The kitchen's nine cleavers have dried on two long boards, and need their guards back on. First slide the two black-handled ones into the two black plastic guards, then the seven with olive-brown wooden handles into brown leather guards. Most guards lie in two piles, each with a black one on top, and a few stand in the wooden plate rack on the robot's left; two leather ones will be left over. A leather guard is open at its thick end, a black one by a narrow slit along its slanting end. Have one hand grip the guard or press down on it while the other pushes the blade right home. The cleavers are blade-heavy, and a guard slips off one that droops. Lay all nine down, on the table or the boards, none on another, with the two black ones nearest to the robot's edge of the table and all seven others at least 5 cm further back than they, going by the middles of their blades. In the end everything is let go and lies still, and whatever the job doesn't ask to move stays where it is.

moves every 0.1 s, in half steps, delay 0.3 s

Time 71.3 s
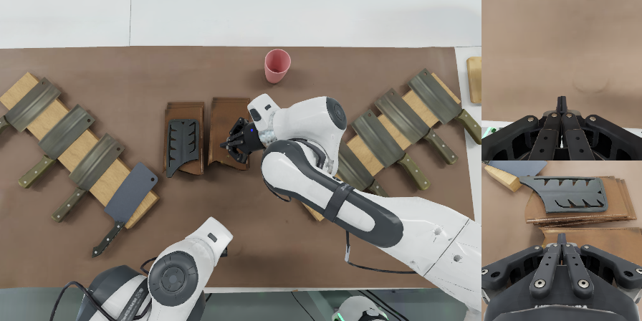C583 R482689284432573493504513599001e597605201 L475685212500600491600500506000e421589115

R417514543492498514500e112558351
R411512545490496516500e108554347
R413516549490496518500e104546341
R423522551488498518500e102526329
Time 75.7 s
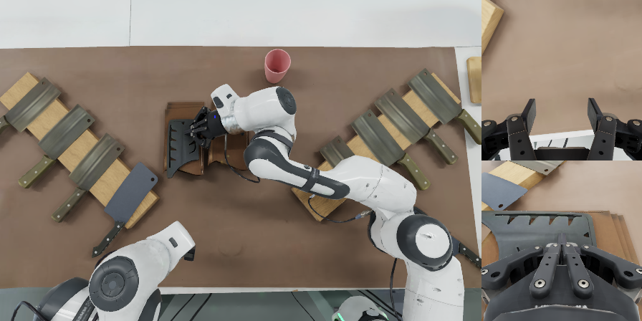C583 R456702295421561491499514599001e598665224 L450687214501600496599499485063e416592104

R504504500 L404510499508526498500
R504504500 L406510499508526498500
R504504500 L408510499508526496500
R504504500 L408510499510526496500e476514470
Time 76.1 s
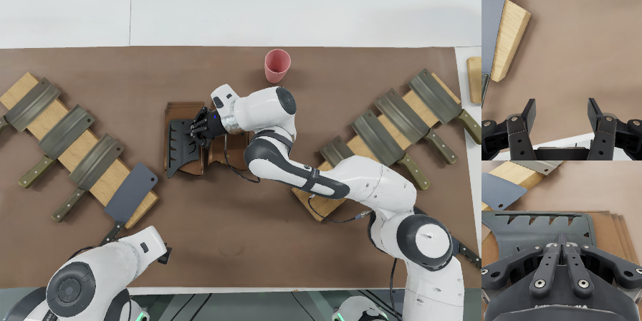C583 R456702295421561491499514599001e598665224 L433688215502600500596498471063e413594099

R504504500 L406510499510526498500
R504504500 L414510497508526498500
R504504500 L414510497508526498500
R504504500 L414510499508526498500
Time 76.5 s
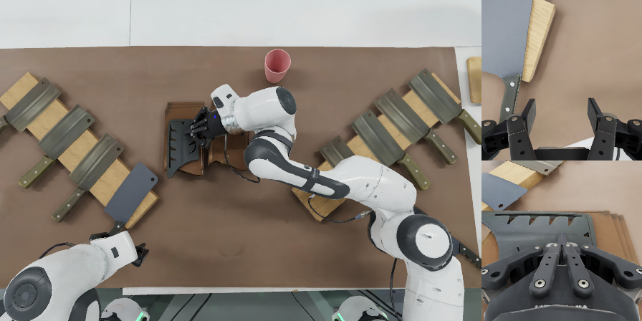C583 R456702295421561491499514599001e598665224 L420689215503600503592498461063e411595096

R504504500 L428508499506520498500
R504504500 L436516501506516498500
R504504500 L444522503506514500500
R504504500 L450526503504512500500
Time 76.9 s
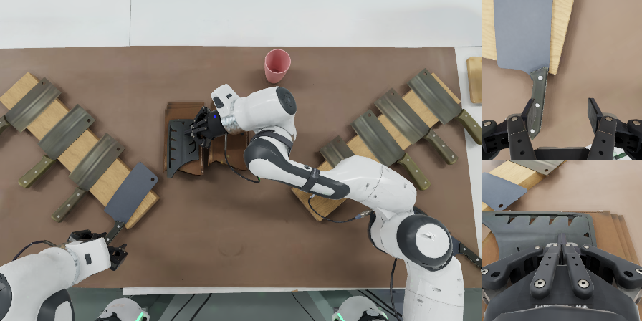C583 R456702295421561491499514599001e598665224 L407691215506600506586498448063e409596094

R504504500 L464530502502508500500
R504504500 L478532502
R504504500 L486532504
R504504500 L492530504
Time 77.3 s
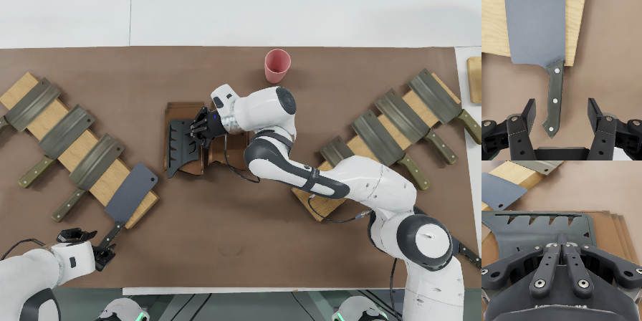C583 R456702295421561491499514599001e598665224 L401694216506599508583499444063e409596094

R504504500 L494526506
R504504500 L498526506
R504504500 L500526506
R504504500 L502528506
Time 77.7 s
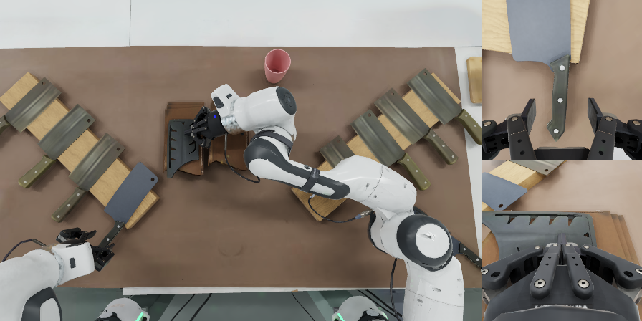C583 R456702295421561491499514599001e598665224 L400697215506599509583500444063e409595095

R504504500 L502524506
R504504500 L504520506
R504504500 L506514506
R504504500 L506512506
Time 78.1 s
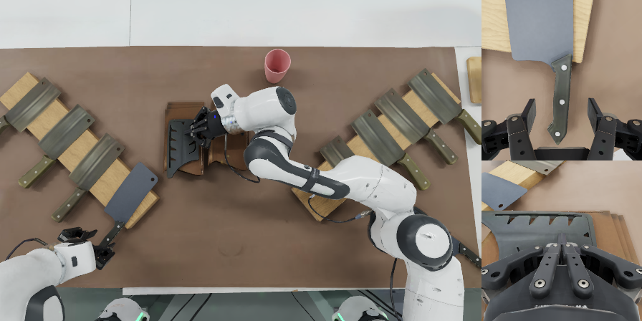C583 R456702295421561491499514599001e598665224 L399699216506599509583501444063e408595096

R504504500 L506510506
R504504500 L506510506
R504504500 L506510506
R504504500 L506510506
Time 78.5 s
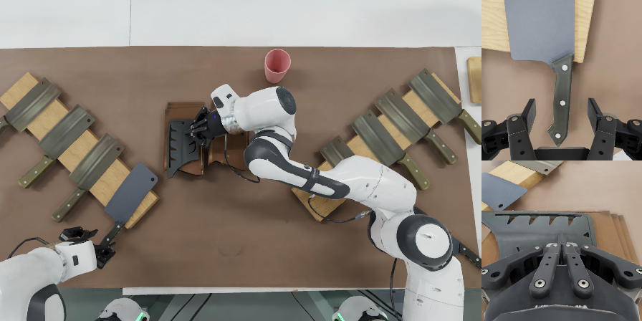C583 R456702295421561491499514599001e598665224 L399700216505599509583500444063e408594097

R502504500 L506510506
R504504500 L506506504
R504504500 L506502504
R504504500 L506498504
R502504500 L506494504
R502504500 L506494504
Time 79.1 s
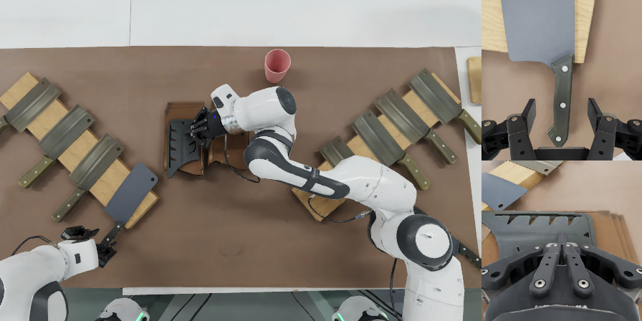C583 R456702295421561491499514599001e598665224 L399701216505600508582500443063e408593099

R502504500 L506494504
R502504500 L506494504
R502504500 L506494504
R502504500 L506494504
R502504500 L506494504
R502504500 L506494504
R502504500 L506496502
R502504500 L504498502
R502504500
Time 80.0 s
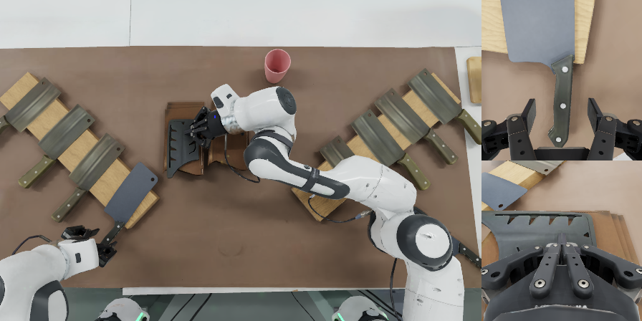C583 R456702295421561491499514599001e598665224 L399701216505600508582500443063e408593099

R502504500
R502504500
R502504500 L502512498
R502504500 L502524500
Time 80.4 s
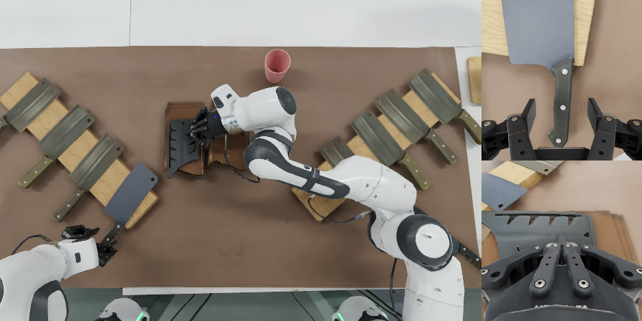C583 R456702295421561491499514599001e598665224 L400701217506599508582500443063e408592099

R502504500 L502524500
R502504500 L500530502
R502504500 L498532500
R502504500 L498530500
R502504500 L498530498
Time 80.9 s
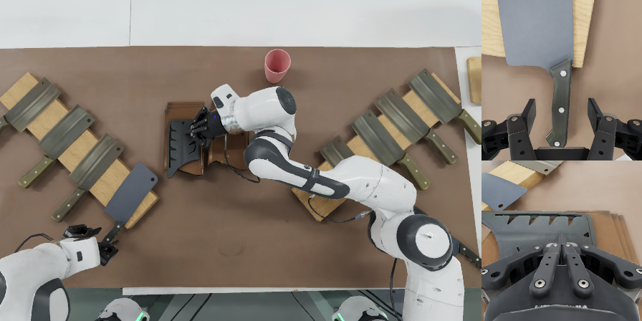C583 R456702295421561491499514599001e598665224 L400703217507600507582499443063e408591102

R502504500 L500528498
R502504500 L500526498
R502504500 L500526496
R502504500 L500526496
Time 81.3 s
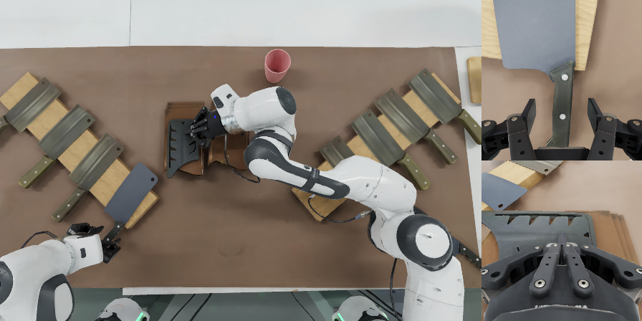C583 R456702295421561491499514599001e598665224 L400706217507600507582498443063e407589105

R502504500 L498520496
R502504500 L498516496
R502504500 L498510496
R502504500 L498508496
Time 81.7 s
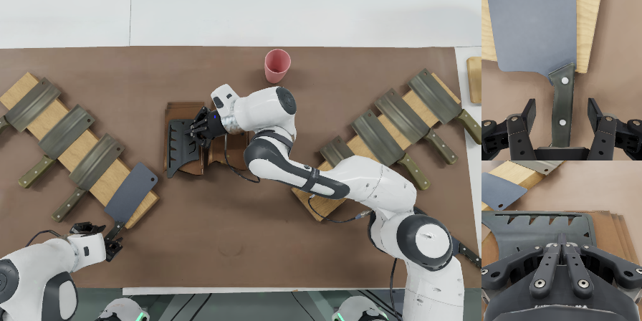C583 R456702295421561491499514599001e598665224 L401708218507600507582498443063e407588107

R502504500 L498508496
R502504500 L498506496
R502504500 L498506496
R502504500 L498508496
R502504500 L498508496
R502504500 L498508496e508504492
R502504500 L498508496e508504492
R502504500 L496506496
R502504500 L492506496
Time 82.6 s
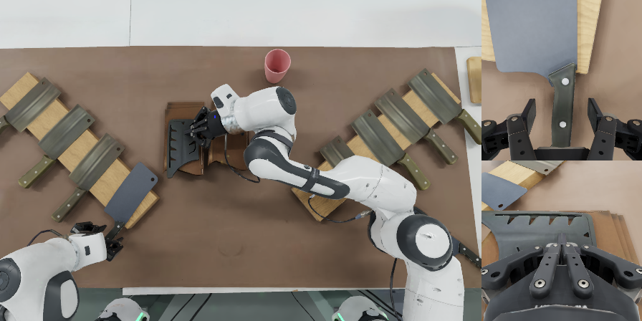C583 R456702295421561491499514599001e598665224 L401709218507600507582498443063e407588108

R502504500 L490506496
R502504500 L490506496
R502504500 L488506496
R502504500 L490506496
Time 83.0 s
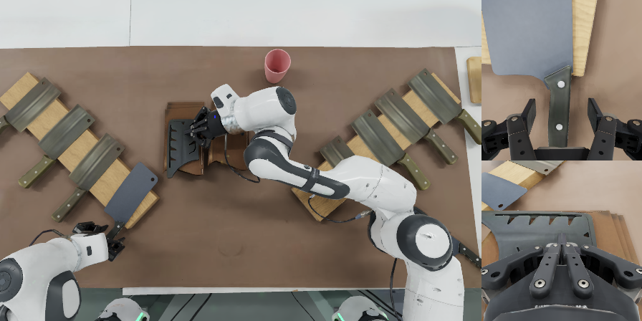C583 R456702295421561491499514599001e598665224 L402709218507600507582498443063e407588108

R502504500 L492504496
R502504500 L494502496
R502504500 L494500498
R502504500 L494500498
R502504500 L494500498
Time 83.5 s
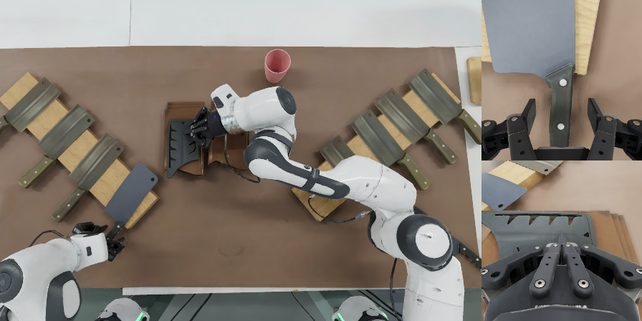C583 R456702295421561491499514599001e598665224 L401710217507600507582499443063e407588108

R502504500 L496500498
R502504500 L496500498
R502504500 L496500498
R502504500 L496500498
R502504500 L496500498502500502460
R502504500 L496500498502500502460
R502504500 L498498498502500500460
R502504500 L498498498502500500460
R502504500 L498498498502500500469
R502504500 L498496498502500500476
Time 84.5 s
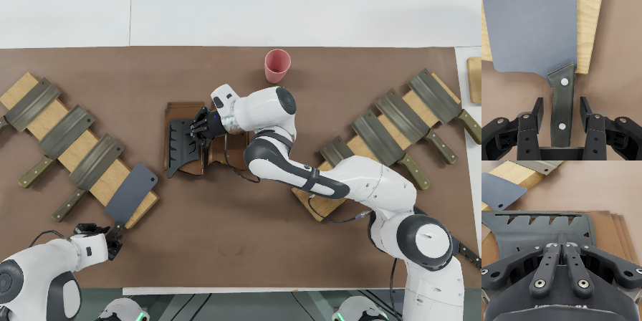C583 R456702295421561491499514599001e598665224 L401710217506600508582499443031e408588108

R502504500 L498496498502500500476
R502504500 L498496498502500500476
R502504500 L498498498
R502504500 L498496498
